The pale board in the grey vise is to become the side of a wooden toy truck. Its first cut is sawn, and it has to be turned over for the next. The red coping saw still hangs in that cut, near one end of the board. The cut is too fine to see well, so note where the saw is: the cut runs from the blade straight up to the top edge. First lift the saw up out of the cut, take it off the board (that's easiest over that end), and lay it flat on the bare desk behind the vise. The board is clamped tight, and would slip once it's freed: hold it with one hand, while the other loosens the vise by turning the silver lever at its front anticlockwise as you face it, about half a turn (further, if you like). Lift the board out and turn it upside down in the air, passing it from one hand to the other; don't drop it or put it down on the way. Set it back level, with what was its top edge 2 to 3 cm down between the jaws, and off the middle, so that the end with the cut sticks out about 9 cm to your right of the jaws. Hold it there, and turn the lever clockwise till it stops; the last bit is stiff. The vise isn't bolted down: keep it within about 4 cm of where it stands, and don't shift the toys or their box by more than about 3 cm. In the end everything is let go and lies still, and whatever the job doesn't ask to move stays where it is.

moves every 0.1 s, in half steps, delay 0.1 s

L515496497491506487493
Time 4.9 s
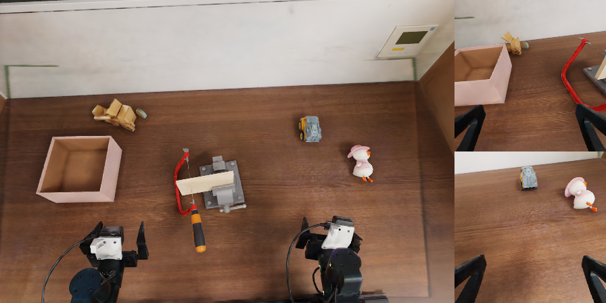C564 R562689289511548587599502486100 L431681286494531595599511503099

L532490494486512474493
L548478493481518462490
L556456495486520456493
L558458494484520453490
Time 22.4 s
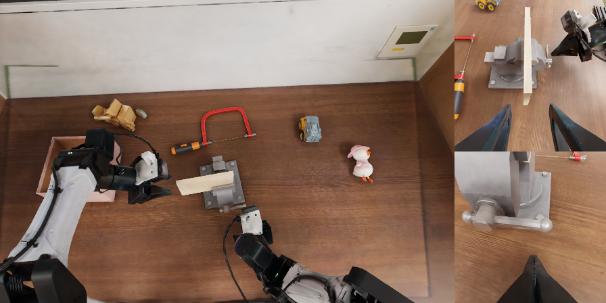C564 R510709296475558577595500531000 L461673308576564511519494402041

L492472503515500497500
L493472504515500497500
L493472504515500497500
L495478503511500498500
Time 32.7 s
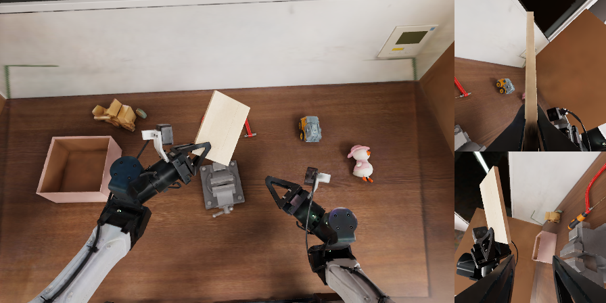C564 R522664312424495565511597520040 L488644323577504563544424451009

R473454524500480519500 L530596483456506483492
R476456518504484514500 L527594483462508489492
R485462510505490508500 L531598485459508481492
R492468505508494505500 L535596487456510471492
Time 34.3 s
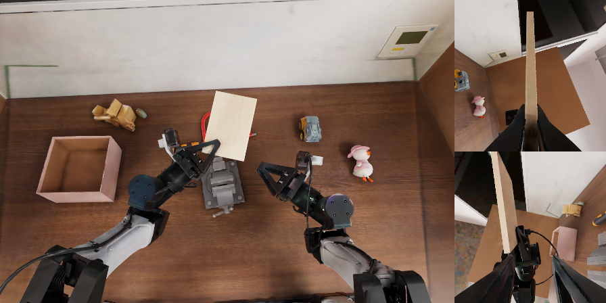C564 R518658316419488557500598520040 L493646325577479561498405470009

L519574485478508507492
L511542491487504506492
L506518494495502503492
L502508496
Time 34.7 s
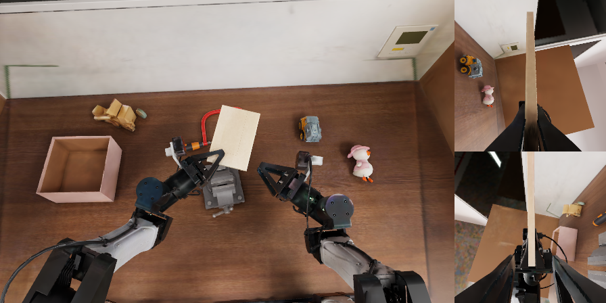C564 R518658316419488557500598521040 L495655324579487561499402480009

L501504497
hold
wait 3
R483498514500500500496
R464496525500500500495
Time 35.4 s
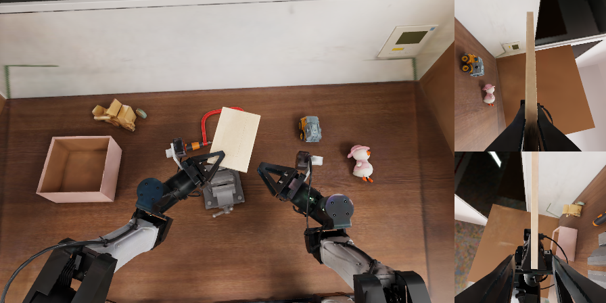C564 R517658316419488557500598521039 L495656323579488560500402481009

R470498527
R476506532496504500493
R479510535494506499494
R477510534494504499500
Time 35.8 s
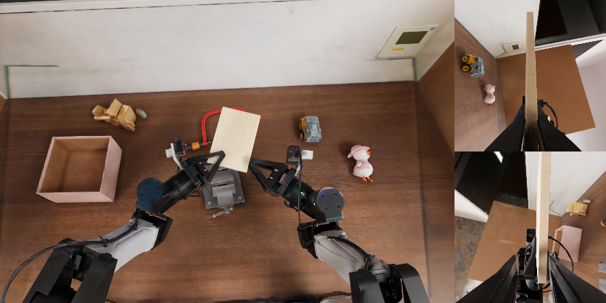C564 R511656318417487554499597522031 L495656323579488560500402481009

R483510530496506500500
R486512526496506500500
R489512524496506500500
R489510524496504500500
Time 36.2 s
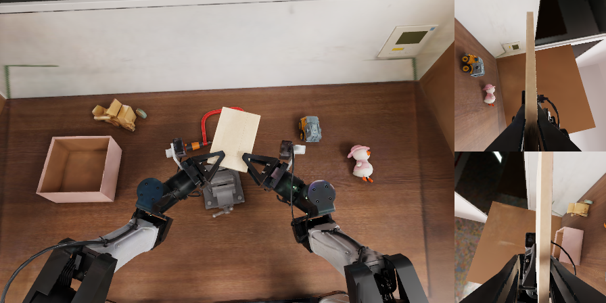C564 R507655321417487554499598522030 L495656323579488560500402481009

R489512524494504499500
R491514520494504499500
R493512519496504500500
R495514518496504500500
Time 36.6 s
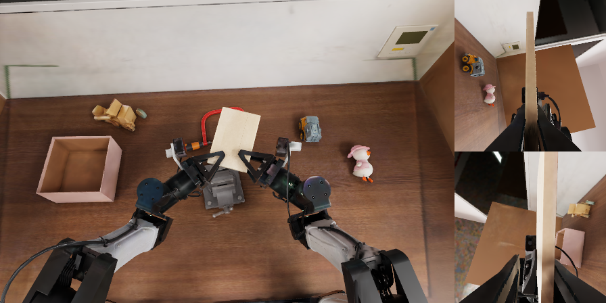C564 R505655323417487555499598522030 L495656323579488560500402481009

R496514517496504500500
R499512513
R500512512
R502512511
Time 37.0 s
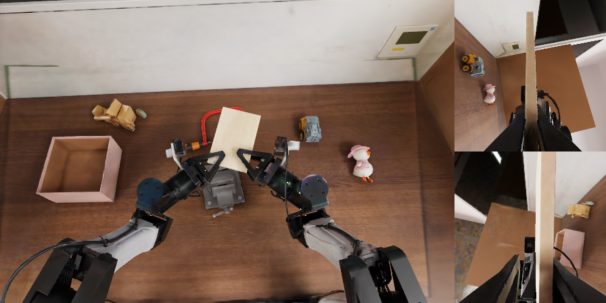C564 R504655324418487555499598521030 L495656323579488560500402481009

R502512511
R501512509
R501508509497502499495
R500502504499502498495
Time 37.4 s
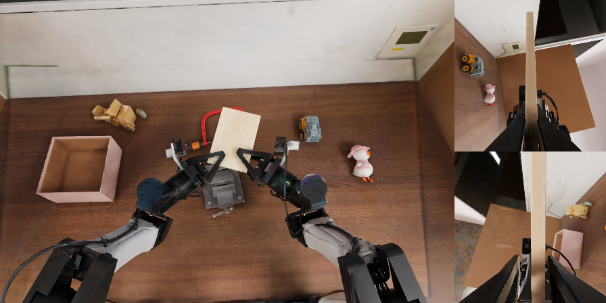C564 R504656324418488556499598520029 L495656323579488560500402481009

hold
hold
hold
hold
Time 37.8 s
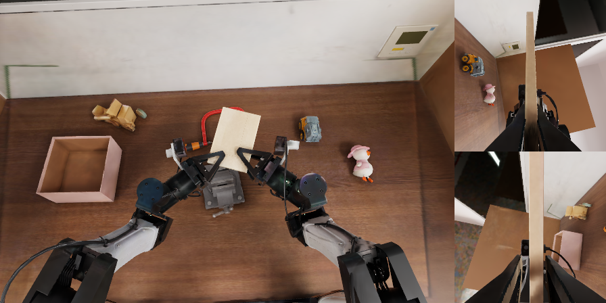C564 R505657325418488557500598520026 L495656323579488560500402481009

R499500498500500500474
R501498497501500502474
R502498499500500500492
R502498499498500501492
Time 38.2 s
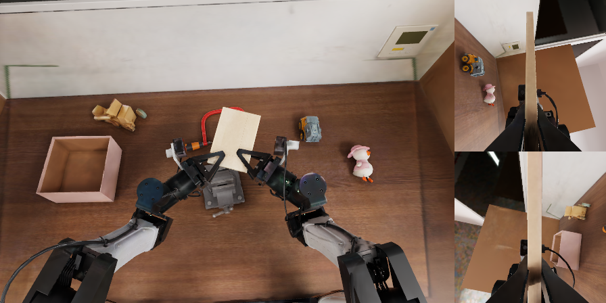C564 R504657325418489557501598520009 L495656323579488560500402481009

R502498499499500503492
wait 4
L500500500500500500523
L500502500500500500523
L500502500497500499516
R500506500
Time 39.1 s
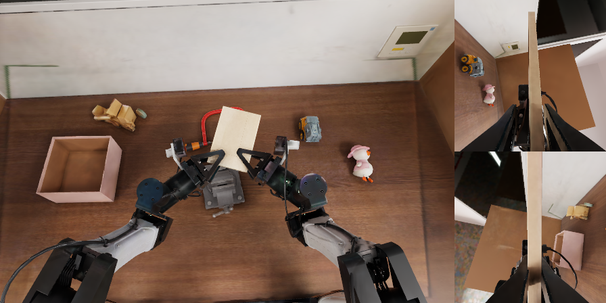C564 R504656325418487556499598520009 L495656323579488560500402480030

R500506500
R500506500
R500506500 L479506485
R500506500 L459510469
R503506498508494483492 L443506456503500501500
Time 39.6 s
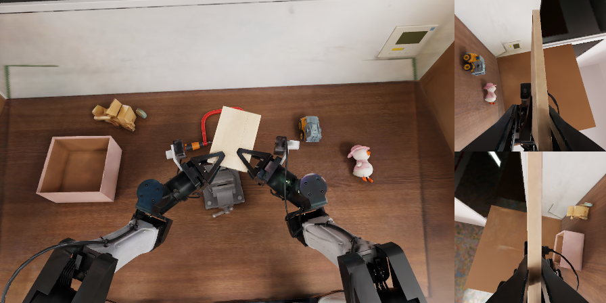C564 R504657325418488556499598519009 L494659321580490560500402482030

R508500497518488472492 L430496457507498503500
R507484493529480464492 L435500468514496515500
R508456490545474462492 L442500476523494525500
R509454487550470459492 L446502482531492537493
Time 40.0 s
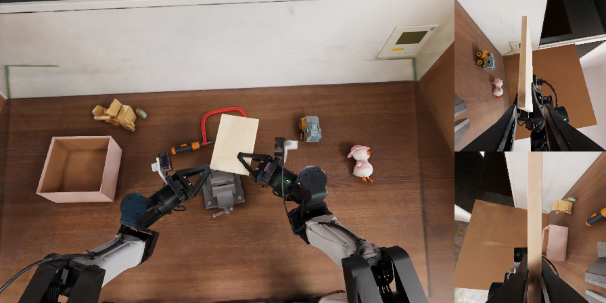C564 R506662325415502552514597518009 L484662315579494562506402482030

R507456486552468459492 L450508485534490545493
R505452485555466460492 L451510486537492547492
R505452485555464460492 L452508488541494550495
R505452485556462462492 L451514491540496551493
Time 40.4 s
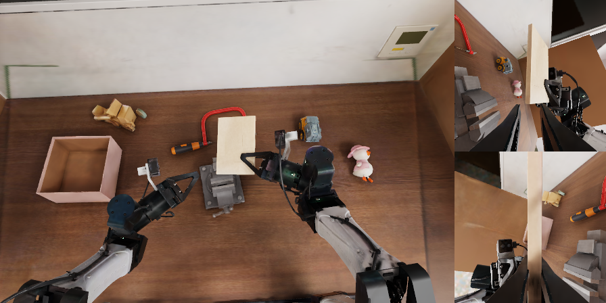C564 R507663324411516542529592527009 L478666313577504564525407475021

R507448488560462464492 L455512489541498552495
R508448490563460465492 L457512489541500552494
R508452495561460466492 L460512493539502553500
R506460498560458468492 L463514495539504553494
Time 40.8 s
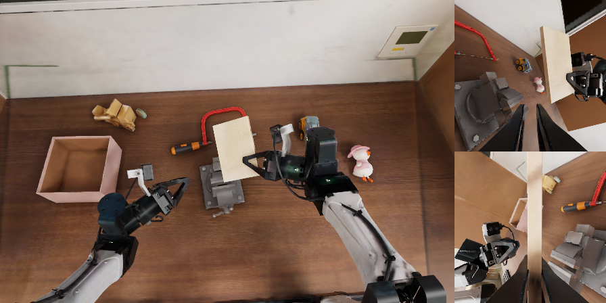C564 R509661322410532529542580543009 L471672311574515566547419466013

R505472504556458469492 L466512498542506554500
R506478506553458468492 L468506502542508554500
R505480508553460468492 L470506505540510555500
R506482510551460468492 L473500510542512554500
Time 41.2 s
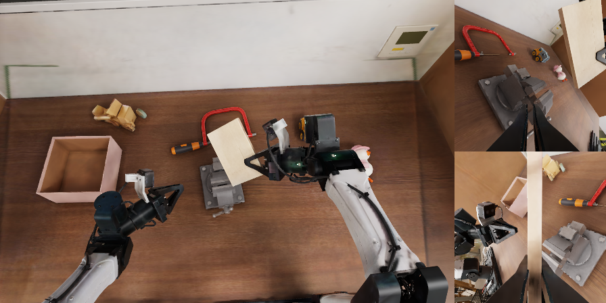C564 R510660320413547516545561565009 L467681309571530564566439456007

R506486510548460467492 L476492518546514554500
R504490509543458468492 L478492521544514555493
R499494506542458469492 L477498524542514554493
R498496504537456469492 L478502528539516553500
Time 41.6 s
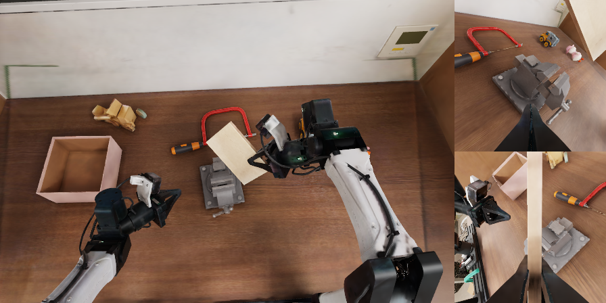C564 R512660320422562509541541581009 L465685308569538562573463442000

R499496503534458468492 L479506530537518554500
R498498504533458470492 L481514529535518554500
R499500503531458471492 L483514530533520552500
R498500501527458471492 L487504525526516538500
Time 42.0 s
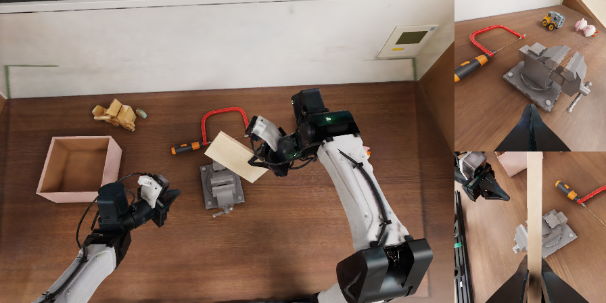C564 R512660320433575502529523593009 L463691309565547559572487432000

R498502501527456471492 L489492524522510524500
R498504501525456472492 L491484520516504514500
R498504501524456470492 L493484519513500509500
R500504500522456472492 L493482519509500506500
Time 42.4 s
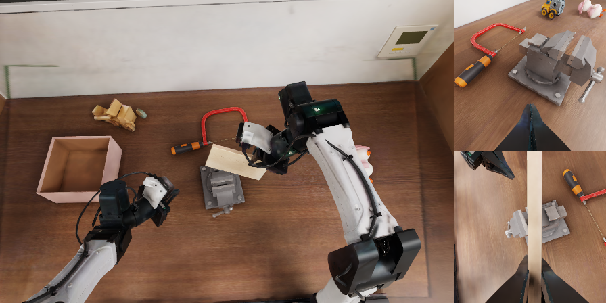C564 R512662319448585498511509599009 L463692310563549559569497428000

R500506500520456473492 L495482518508498505500
R500506500520456473492 L495484515507498503500
R499506498518456472492 L497494507
R499510498511468481492 L498494504
